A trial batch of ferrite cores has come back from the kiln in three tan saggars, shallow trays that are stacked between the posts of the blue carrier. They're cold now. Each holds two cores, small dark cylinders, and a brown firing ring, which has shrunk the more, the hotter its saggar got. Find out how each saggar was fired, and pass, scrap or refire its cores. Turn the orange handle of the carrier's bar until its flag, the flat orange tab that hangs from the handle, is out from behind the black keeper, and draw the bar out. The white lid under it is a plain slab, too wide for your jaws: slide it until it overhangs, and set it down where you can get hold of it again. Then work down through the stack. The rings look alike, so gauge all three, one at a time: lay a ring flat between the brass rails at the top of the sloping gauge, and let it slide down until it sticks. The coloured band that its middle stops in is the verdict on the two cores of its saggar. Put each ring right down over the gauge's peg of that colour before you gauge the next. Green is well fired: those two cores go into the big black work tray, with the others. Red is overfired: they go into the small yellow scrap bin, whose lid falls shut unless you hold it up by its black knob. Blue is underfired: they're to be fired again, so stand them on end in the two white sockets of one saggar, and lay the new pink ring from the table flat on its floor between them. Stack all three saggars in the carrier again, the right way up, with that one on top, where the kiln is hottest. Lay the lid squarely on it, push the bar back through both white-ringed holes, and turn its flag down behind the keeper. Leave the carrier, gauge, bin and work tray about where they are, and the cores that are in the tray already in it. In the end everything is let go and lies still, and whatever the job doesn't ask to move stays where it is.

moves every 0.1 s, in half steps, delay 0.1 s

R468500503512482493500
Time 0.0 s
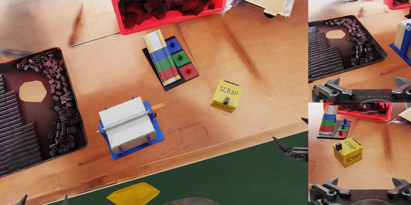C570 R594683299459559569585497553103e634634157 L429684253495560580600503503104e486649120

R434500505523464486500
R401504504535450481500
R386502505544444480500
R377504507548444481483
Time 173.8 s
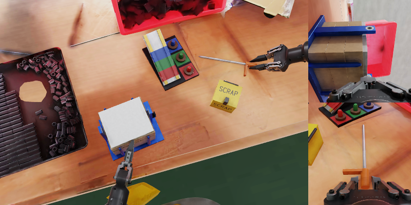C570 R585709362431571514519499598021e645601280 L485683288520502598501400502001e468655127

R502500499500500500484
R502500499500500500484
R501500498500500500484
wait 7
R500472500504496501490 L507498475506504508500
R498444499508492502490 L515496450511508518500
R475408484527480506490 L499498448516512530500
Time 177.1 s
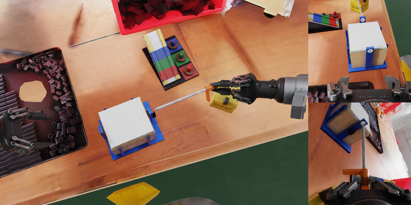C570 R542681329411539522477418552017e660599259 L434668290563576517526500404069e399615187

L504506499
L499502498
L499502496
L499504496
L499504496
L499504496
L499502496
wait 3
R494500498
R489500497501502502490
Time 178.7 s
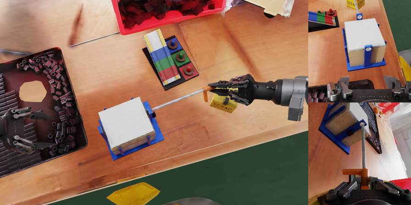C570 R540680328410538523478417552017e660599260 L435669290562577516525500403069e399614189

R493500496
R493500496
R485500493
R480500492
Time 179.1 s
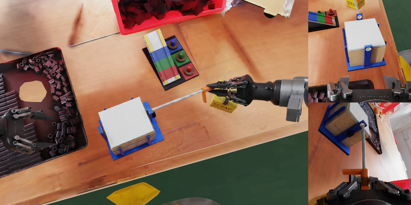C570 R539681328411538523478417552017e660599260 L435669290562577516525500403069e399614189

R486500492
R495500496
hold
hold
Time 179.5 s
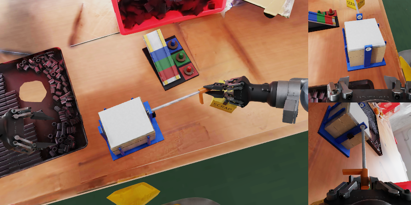C570 R537681327410538523478417552017e659600262 L435669290562577516525500403069e399614189

R476500489
R452500479
R431498467
R427498464
R424496462
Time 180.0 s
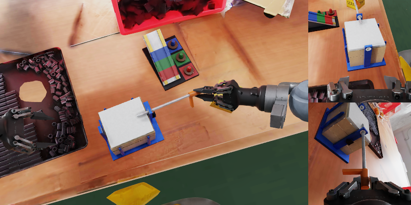C570 R525681323411538524478417552017e657602265 L435669290562577516525500403069e399614189

R424496462
R429496464e479530521
R435496468e480534519
R451498475
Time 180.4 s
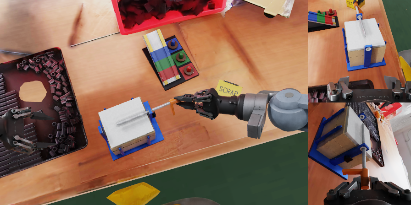C570 R512681316411538524478417552017e652606270 L435669290562577516525500403069e399614189

R462498480
R482500490
R493498494
hold
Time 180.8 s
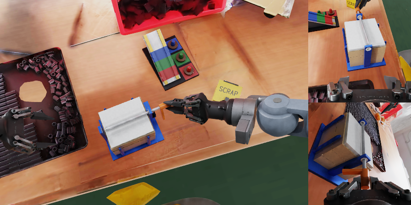C570 R507681314410538523478417552017e650608272 L435669290562577516525500403069e399614189

hold
R497498497501502496490
R495498496499506496490
R491498495
R491498495
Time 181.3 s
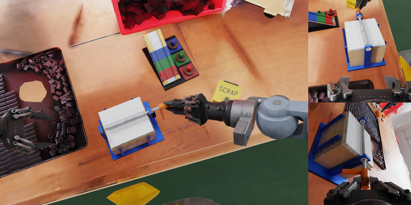C570 R506680314412540525478418553017e650608273 L435669290562577516525500403069e399614189

R492498498
R494498498
R494500498
R494500498
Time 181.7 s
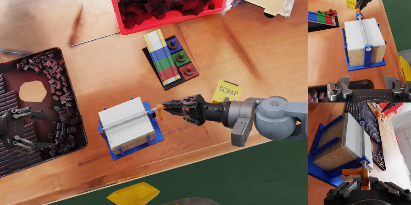C570 R505680313412540525478418553017e649609273 L435669290562577516525500403069e399614189

R491500495
R487498494
R481498492
R478498491
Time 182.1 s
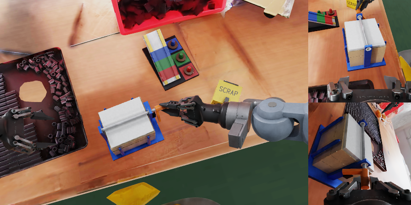C570 R503681312412540525478418553017e648609274 L435669290562577516525500403069e399614189

R485498493
R494498498
hold
hold
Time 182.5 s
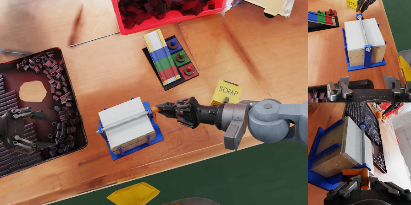C570 R501680311412540525478418553017e647611275 L435669290562577516525500403069e399614189

R498500501517500507490
R496500501533498514490
R498502499546498520490
R500504500554500522490
R500504500546502520490
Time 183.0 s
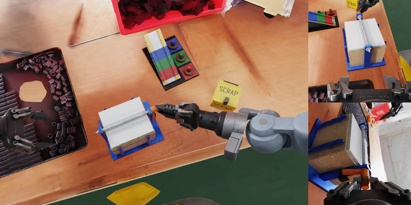C570 R501680311408518534490403523017e645616275 L435669290562577516525500403069e399614189

R500504500538500518490e483552493
R500504500529500513490e488542492
R500504500520500508490
R499504502510500503520
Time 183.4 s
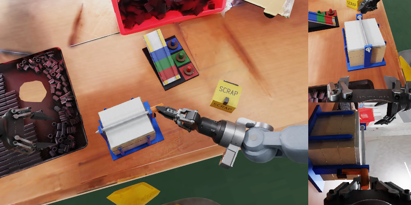C570 R501679311407501536500400501017e643624274 L435669290562577516525500403069e399614189

R499504502502500501520
R500502500500500500517
R502502501500500500506
hold
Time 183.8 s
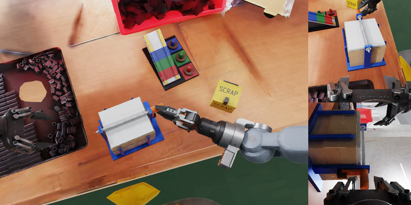C570 R500679311407500536500400500035e643624274 L435669290562577516525500403069e399614189

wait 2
R528500492
R551498482
R566492474
R564480469
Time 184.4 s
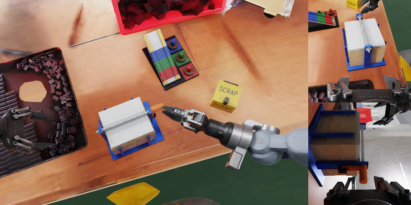C570 R509679309407500537500400500035e647621270 L435669290562577516525500403069e399614189

R549476475500500500534
R535478479500500500534
R514486488499498502525
R504494495500498500508
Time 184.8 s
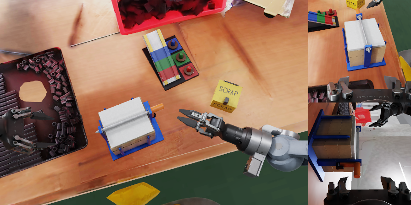C570 R517675305407500537500400500068e653616265 L435669290562577516525500403069e399614189

Re504504493
Re504504493
hold
hold
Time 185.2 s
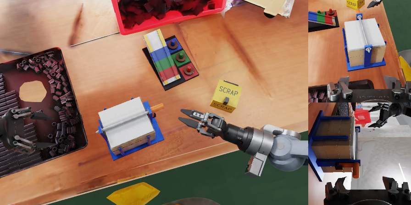C570 R517675305407500536500400500069e654616264 L435669290562577516525500403069e399614189

hold
hold
hold
hold
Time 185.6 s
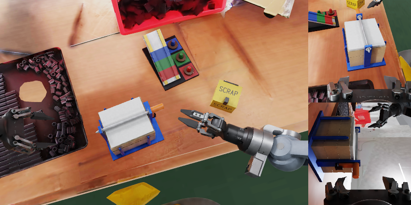C570 R517675305407500536500400500069e654616264 L435669290562577516525500403069e399614189

hold
hold
hold
hold
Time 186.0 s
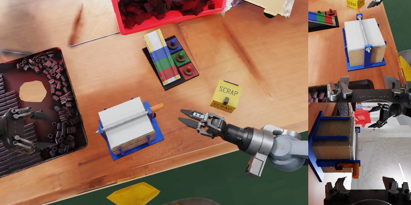C570 R517675305407500536500400500069e654616264 L435669290562577516525500403069e399614189

hold
hold
hold
hold
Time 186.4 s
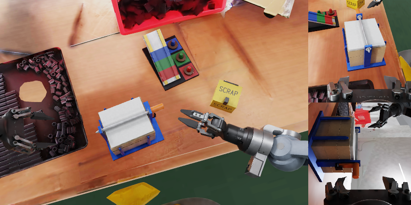C570 R517675305407500536500400500069e654616264 L435669290562577516525500403069e399614189

done
